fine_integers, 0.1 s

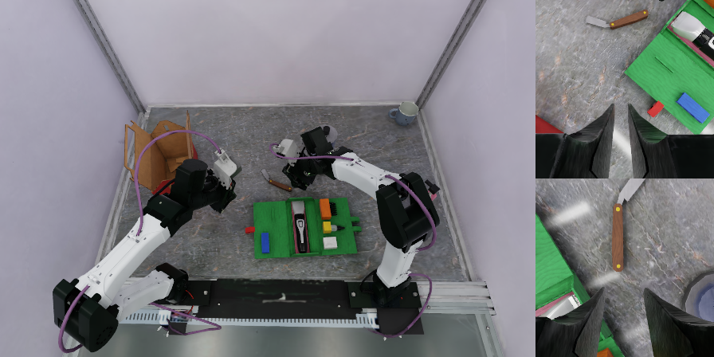R 352 -57 79, 27 56 -78, 90 -43 0, 39. L 248 135 178, 57 -57 -59, -70 -71 0, 13. Camera -153 -5 970, 50 4 -87, 2 -100 -4
35201,-5687,7866,-22650,-14219,-7880,3949,24849,13472,17832,23399,-9655,11893,1266

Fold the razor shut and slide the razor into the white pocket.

35147,-4708,5143,-22510,-14376,-7730,3476,24848,13476,17823,23417,-9665,11873,1172
